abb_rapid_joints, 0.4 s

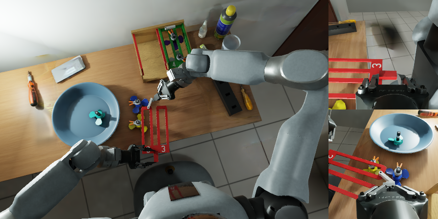R joints -142 -65 74 89 70 1 -37, 439 27 106, -13 63 -77, 98 20 0, 0. L joints 50 -11 21 -129 -32 14 45, 204 67 106, -12 -75 -65, -99 13 3, 44. Camera 160 34 1109, 22 -4 -97, -19 -98 0
T_ROB_R: MoveAbsJ [-142.1,-65.1,73.5,88.8,70.2,1.0,-37.2], vmax, fine, tool0;
T_ROB_R: g_MoveTo 0.0;
T_ROB_L: MoveAbsJ [50.2,-11.1,21.4,-128.7,-31.9,13.6,44.7], vmax, fine, tool0;
T_ROB_L: g_MoveTo 44.5;

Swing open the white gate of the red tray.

T_ROB_R: MoveAbsJ [-142.9,-67.2,74.5,86.7,71.1,0.6,-37.6], vmax, fine, tool0;
T_ROB_L: g_MoveTo 0.0;
